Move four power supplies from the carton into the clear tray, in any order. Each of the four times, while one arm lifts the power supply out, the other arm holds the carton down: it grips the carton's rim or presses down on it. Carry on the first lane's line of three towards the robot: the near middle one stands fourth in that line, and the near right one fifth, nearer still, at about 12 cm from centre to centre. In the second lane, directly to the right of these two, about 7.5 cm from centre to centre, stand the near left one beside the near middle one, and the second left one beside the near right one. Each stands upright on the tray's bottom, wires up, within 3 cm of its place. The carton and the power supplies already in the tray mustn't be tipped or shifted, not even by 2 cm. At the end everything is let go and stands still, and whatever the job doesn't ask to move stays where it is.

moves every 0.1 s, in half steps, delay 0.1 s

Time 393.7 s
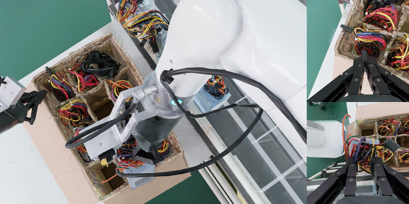C578 R491683265473593476455510589019e554585257 L427754310542573554579500439000e402671207

R528490529505504504490 L497504496
R529490527505504504490 L497504496
R545492528507502503490 L497506496
R563494536508504502490 L497506496
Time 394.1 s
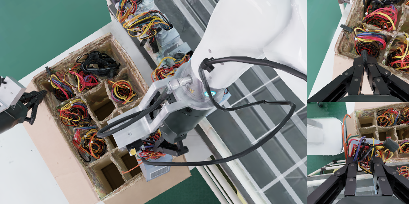C578 R501683269472593478457508590019e562584257 L427754310542573554579500439000e402671207

R535492525505502503490 L497504496
R532494522505502503490 L497504496
R546496524507502503490e534494480 L497506496
R564500532508502502490e541494479 L497506496
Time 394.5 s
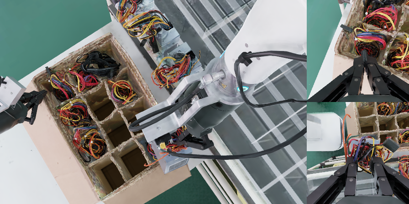C578 R512683273473594480458507590019e570584256 L427754310542573554579500439000e402671207

R533496524505502503490 L497504496
R532498522505502503490 L497504496
R548500525506500501490 L497506496
R566504533509502500490 L497506496
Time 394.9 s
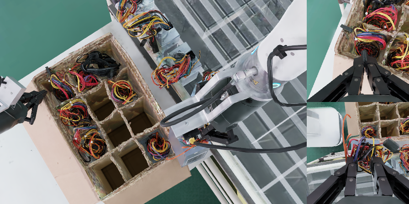C578 R524685276474595483458505591019e576584253 L427754310542573554579500439000e402671207

R537500524506502501490 L497504496
R533500524506500501490e514498489 L497504496
R545504528506498501490e514498489 L497506496
R563508534508502497490 L497506496
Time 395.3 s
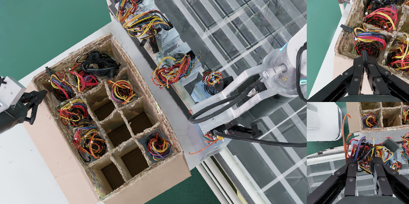C578 R535687279476596484458504590019e582585252 L427754310542573554579500439000e402671207

R536502526506502501490 L497504496
R536504526506500501490 L497504496
R545506530506498501490 L497506496
R565512540508500497490 L497506496
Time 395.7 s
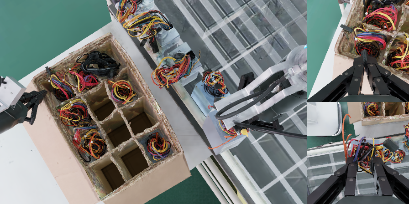C578 R545690283477596486457503590019e585586252 L427754310542573554579500439000e402671207

R539506529507500499490e503498493 L497504496
R534506531506498501490e499498497 L497504496
R540508541509498500490 L497504496
R556516551510498498490 L497506496
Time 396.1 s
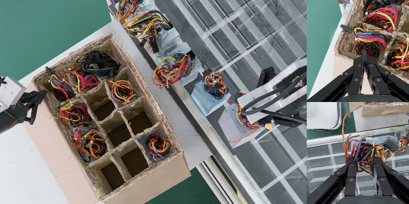C578 R555692287479597488455501589019e588588253 L427754310542573554579500439000e402671207

R537510535505498498490 L497506496
R529510542506498501490 L497504496
R533516551508494502490e500512518 L497504496
R544522567511494501490e501516522 L497506496
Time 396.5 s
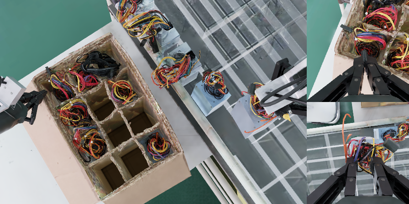C578 R564696294480597489452500588019e589591257 L427754310542573554579500439000e402671207

R521520574514494504490 L497506496
R494520579514492507490 L497504496
R486514568513492506490 L497504496
R478510565510492507490 L497504496
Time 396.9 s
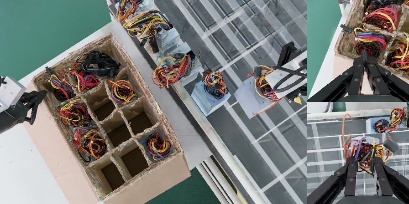C578 R566702305479598494447494585019e589596263 L427754310542573554579500439000e402671207

R474508561509492509490 L497506496
R474506552510494507490e484514521 L497506496
R476506542508496506490e485506513 L497504496
R478508538506496505490 L497504496
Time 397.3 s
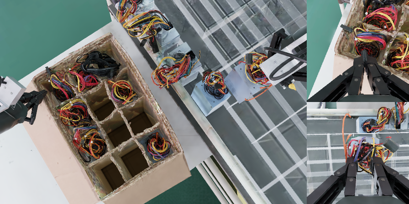C578 R563704312476597496444489582019e587600267 L427754310542573554579500439000e402671207

R480506537507498503490 L497506496
R486500529507498503490 L497506496
R490500522505498503490 L497504496
R491504518 L497504496
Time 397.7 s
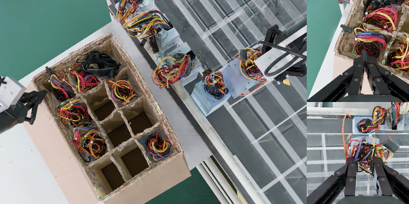C578 R561707315474597496442488581019e585602270 L427754310542573554579500439000e402671207

R494506517505500503490 L497504496
R494506517505500503490 L497506496
R497500516506502501490 L497506496
R498500519506502501490 L497504496
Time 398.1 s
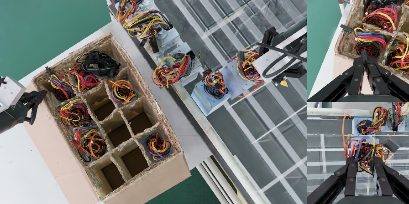C578 R560710315474596496442488581019e586603270 L427754310542573554579500439000e402671207

R498500519 L497504496
R498498519e494496499 L497504496
R497496516e491494500 L497506496
R495492515 L497506496
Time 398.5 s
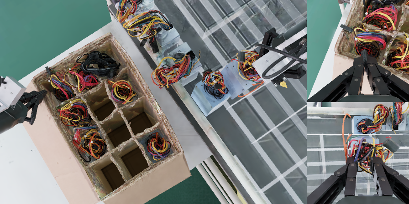C578 R561712315474597497443487581019e586602270 L427754310542573554579500439000e402671207

R491490518 L497504496
R494490517 L497504496
R494490517 L497506496
R494490517 L497506496
R496490518 L497504496
R496488518 L497504496
R496488518 L497506496
R494490517 L497506496
R495490520 L497504496
R495490520 L497504496
R492490521 L497504496
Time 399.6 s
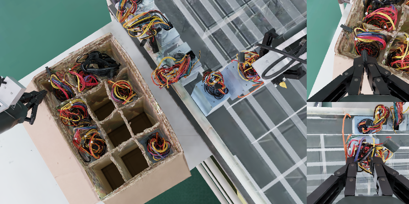C578 R561712315474596497443487581019e585602270 L427754310542573554579500439000e402671207

R489492524504498500490 L497506496
R486498531502498501490 L497506496
R483502536500500500490 L497504496
R485500528 L497504496
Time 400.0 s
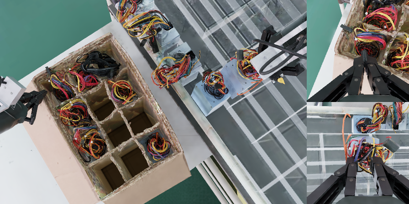C578 R560713318475597495443489581019e583605273 L427754310542573554579500439000e402671207

R489502519 L497504496
R491502515 L497506496
R491506518 L497506496
R494506517 L497504496
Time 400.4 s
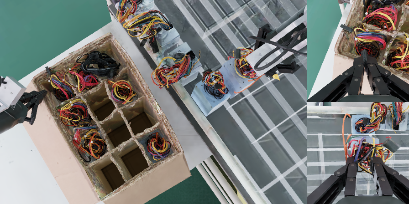C578 R559715318475597494442490581019e581608276 L427754310542573554579500439000e402671207

R494500517 L497504496
R494500517 L497504496
R494502517 L497506496
R495498515 L497506496
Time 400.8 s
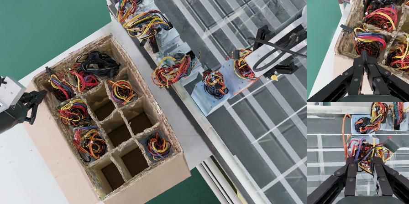C578 R559717319475597494442490581019e582608276 L427754310542573554579500439000e402671207

R495492515 L497504496
R496490518 L497504496
R496490518 L497504496
R496490518 L497506496
R496490518 L497506496
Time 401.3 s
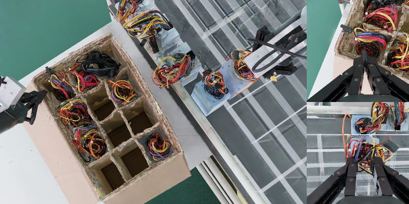C578 R559717319475597495442490581019e582608276 L427754310542573554579500439000e402671207

R496492514 L497504496
R495494511 L497504496
R495494511 L497504496
R497494512 L497506496
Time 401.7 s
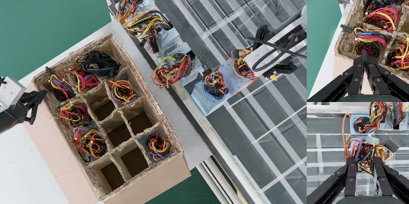C578 R559717319475597495442489581019e582608276 L427754310542573554579500439000e402671207

R497494512 L497506496
R497494512 L497504496
R496494509 L497504496
R496494509 L497504496
R498494510 L497506496
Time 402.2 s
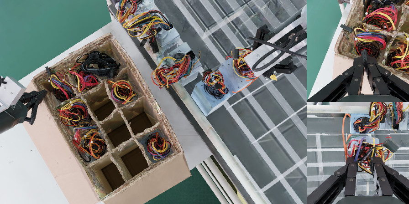C578 R559717319475597495442489581019e582608276 L427754310542573554579500439000e402671207

R497494512 L497506496
R497494512 L497504496
R498496508 L497504496
R497498505 L497504496
R497504505 L497506496
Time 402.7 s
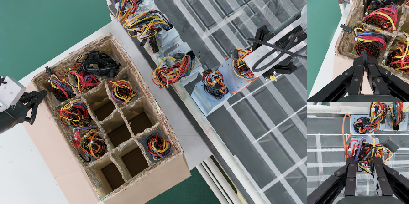C578 R559717319475597495442489581019e582608275 L427754310542573554579500439000e402671207

R499508511 L497506496
R499512511 L497504496
R499514511 L497504496
R498518508 L497504496
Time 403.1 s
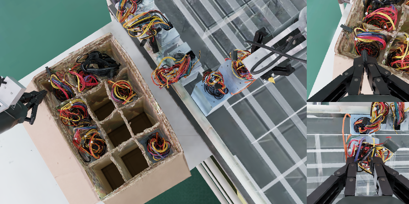C578 R559720319475597495442489581019e583608275 L427754310542573554579500439000e402671207

R499522511 L497506496
R499530511500500500490 L497504496
R499532511498500499490e487528523 L497504496
R497520512 L497504496
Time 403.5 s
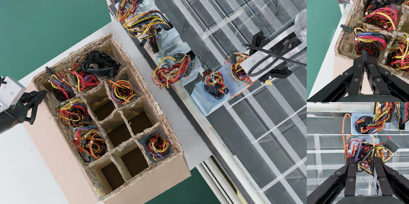C578 R559727319475597494443491581019e582610277 L427754310542573554579500439000e402671207

R494514513500500500490 L497506496
R496516514 L497506496
R495516511500500500490 L497504496
R493506510 L497504496
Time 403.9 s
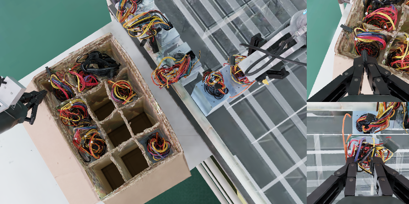C578 R559731319476597492443493582019e581614279 L427754310542573554579500439000e402671207

R493504510 L497504496
R493506510 L497504496
R493510510 L497506496
R496506509 L497506496
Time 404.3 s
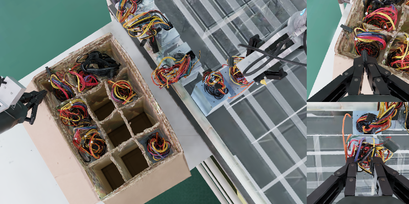C578 R559733319476597492443493582019e581615280 L427754310542573554579500439000e402671207

R495504511 L497504496
R493506510 L497504496
R495504511 L497504496
R496504509 L497504496
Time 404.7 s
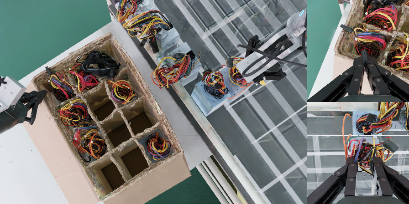C578 R559734319476597492443493582019e581616280 L427754310542573554579500439000e402671207

R498504510 L497506496
R498504510 L497504496
R498504510 L497504496
R498504510 L497504496
R498504510 L497506496
R498504510 L497506496
R498504510 L497504496
R498504510 L497504496
R498504510 L497504496
R498504510 L497504496
R498504510 L497506496
R498504510502500501521 L497506496
R498504510502500501521 L497504496
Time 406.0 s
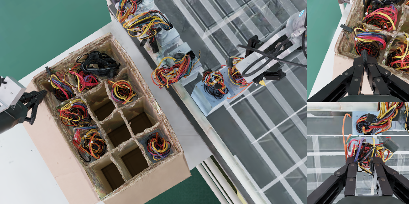C578 R559734319476597492443492582020e581616280 L427754310542573554579500439000e402671207

R498502508502500501518 L497504496
R500498509503500499505 L497504496
R501500507 L497504496
R502500505 L497506496
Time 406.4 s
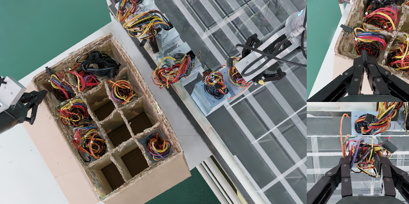C578 R558734320475597492443492581038e581616281 L427754310542573554579500439000e402671207

R504500506 L497506496
R504492506 L497504496
R504484506 L497504496
R504462506 L497504496
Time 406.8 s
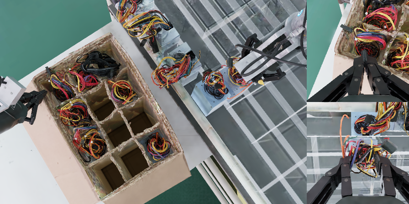C578 R558733320475597492443492581038e580615280 L427754310542573554579500439000e402671207

R504448506 L497504496
R483440499500500500500 L497504496
R463438489 L497506496
R441458484497500501500 L497504496
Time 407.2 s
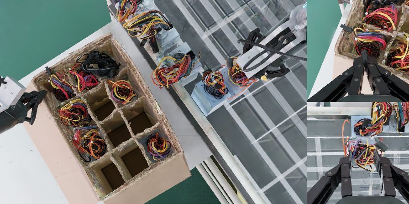C578 R556724319475596491443493582038e579612279 L427754310542573554579500439000e402671207

R432480479496500503500 L497504496
R430492476495500502500 L497504496
R453492491 L497504496
R451496490499500502500 L497506496
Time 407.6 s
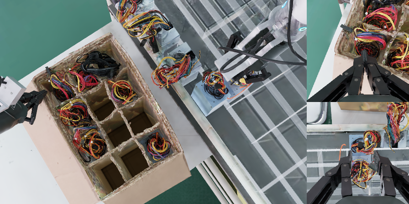C578 R542719313474596488443495582038e572607278 L427754310542573554579500439000e402671207

R443502484497502501500 L497504496
R428500479496500503500 L497504496
R450500490 L497504496
R452504489497500501500 L497504496
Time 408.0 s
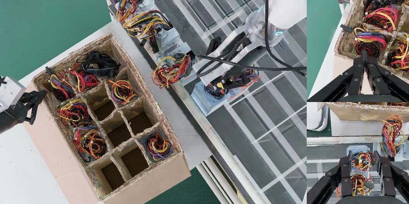C578 R531719309472595485444497583038e567606278 L427754310542573554579500439000e402671207

R441506484497500501500 L497506496
R427506477496500503500 L497504496
R450504488 L497504496
R452506489497500501500 L497504496
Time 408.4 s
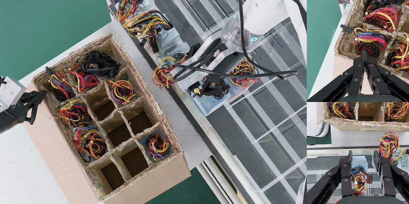C578 R520720305471594483445498583038e561605278 L427754310542573554579500439000e402671207

R442510482495500502500 L497504496
R429512478495500502500 L497506496
R452508489 L497506496
R450508488499500502500 L497504496
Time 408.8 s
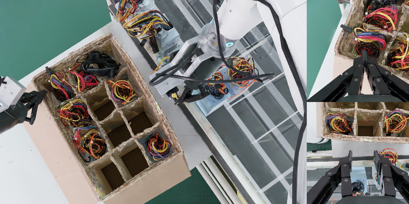C578 R509722301470593479446501584038e555607279 L427754310542573554579500439000e402671207

R441512484496502503500 L497504496
R429514478496500505500 L497504496
R452510489 L497504496
R452510489497500501496 L497504496
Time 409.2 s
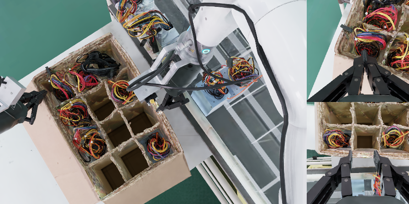C578 R498724297468592477446502584038e549609279 L427754310542573554579500439000e402671207

R442516482496502500500 L497504496
R428518475496500503500 L497504496
R450510488 L497506496
R453512487497502501500 L497504496
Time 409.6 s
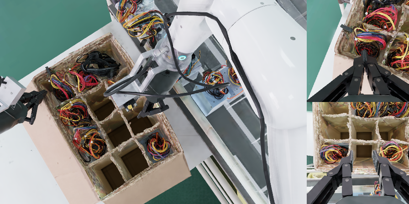C578 R487727293467591474447505584035e543612279 L427754310542573554579500439000e402671207

R441518484496502503500 L497504496
R430520476496500503500 L497506496
R453514487 L497504496
R450516488499500502500 L497504496
